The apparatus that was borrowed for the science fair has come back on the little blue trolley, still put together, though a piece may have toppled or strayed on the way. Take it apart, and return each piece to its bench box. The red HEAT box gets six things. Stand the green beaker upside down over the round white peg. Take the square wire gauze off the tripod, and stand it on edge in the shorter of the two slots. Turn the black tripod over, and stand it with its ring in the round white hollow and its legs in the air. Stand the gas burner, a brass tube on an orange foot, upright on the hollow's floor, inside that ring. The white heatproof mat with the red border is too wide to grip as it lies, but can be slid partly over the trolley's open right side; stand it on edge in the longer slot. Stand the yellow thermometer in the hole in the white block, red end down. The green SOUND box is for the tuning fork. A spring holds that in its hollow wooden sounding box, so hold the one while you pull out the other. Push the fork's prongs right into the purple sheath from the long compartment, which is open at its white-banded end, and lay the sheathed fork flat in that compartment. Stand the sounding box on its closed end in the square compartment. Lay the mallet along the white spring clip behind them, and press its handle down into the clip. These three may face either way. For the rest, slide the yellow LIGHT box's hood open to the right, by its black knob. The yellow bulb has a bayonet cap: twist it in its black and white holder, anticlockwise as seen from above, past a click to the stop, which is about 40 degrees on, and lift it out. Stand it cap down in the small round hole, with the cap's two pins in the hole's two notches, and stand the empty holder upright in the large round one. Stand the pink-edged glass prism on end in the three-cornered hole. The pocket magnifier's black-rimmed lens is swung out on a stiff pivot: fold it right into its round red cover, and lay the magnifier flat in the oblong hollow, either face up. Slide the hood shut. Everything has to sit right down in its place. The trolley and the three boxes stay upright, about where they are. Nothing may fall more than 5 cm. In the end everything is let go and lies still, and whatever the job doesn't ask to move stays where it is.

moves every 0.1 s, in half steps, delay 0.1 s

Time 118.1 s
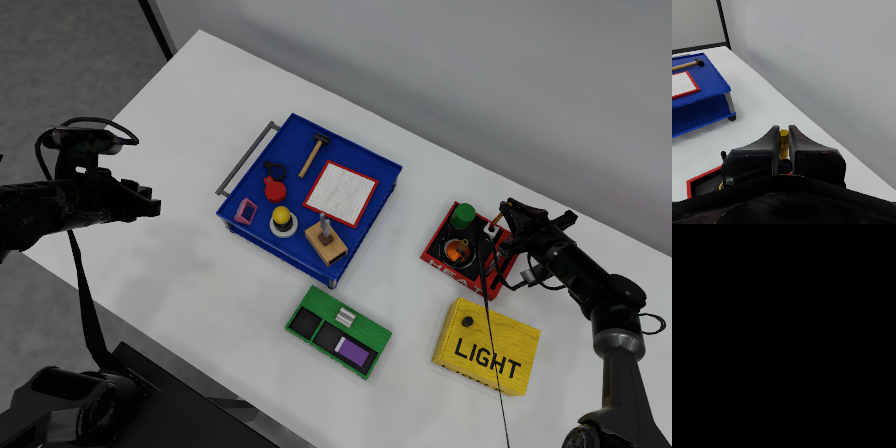C567 R576674337457532584589501546007 L427639324514583554402503520018

L480490498495496503500
L482494497495496503500
L483494498495496503500
L485494497494496501500
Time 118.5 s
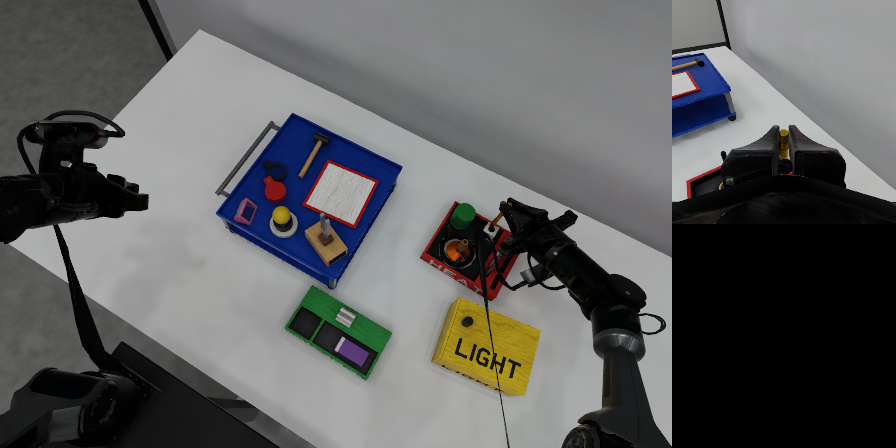C567 R576674337457532584589501546007 L423637324511584553401503516018

L486496499494496501500
L492500498
L496504498
L499506498
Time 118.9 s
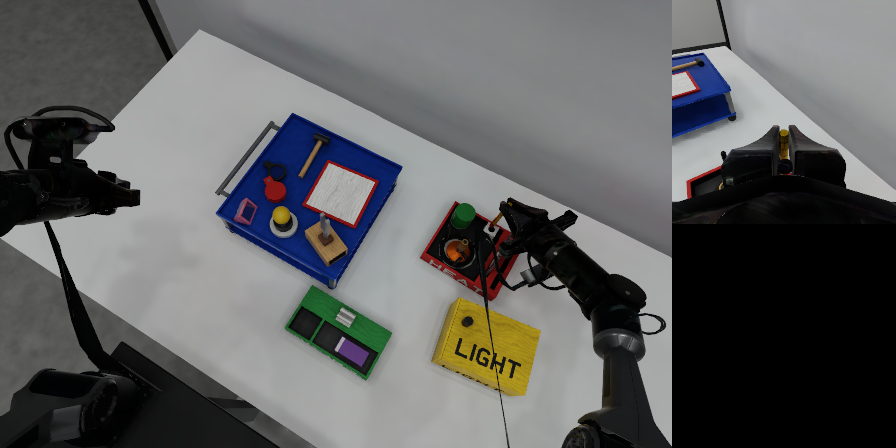C567 R576674337457532584589501546007 L421636324509584553401502514018

L501506497
L502506499
L502506499
L502504499
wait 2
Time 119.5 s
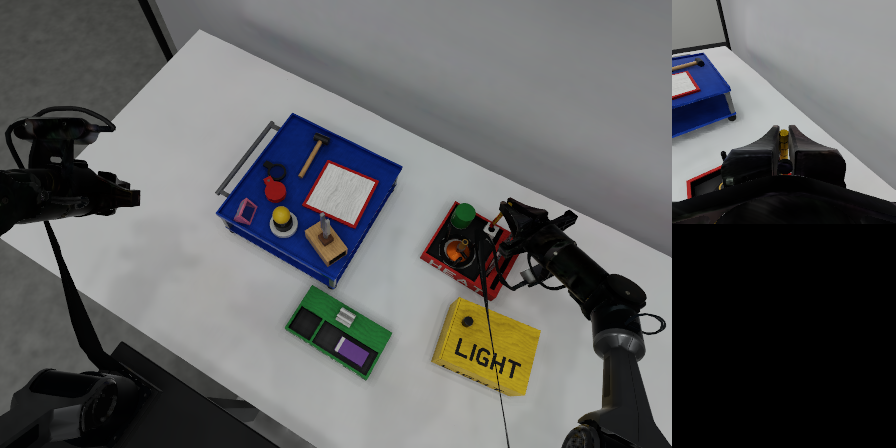C567 R576674337457532584589501546007 L421636324509585551401502514018

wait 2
R495502496498498501494
R492506493498498504494
R489508493
R494512490
R497516488
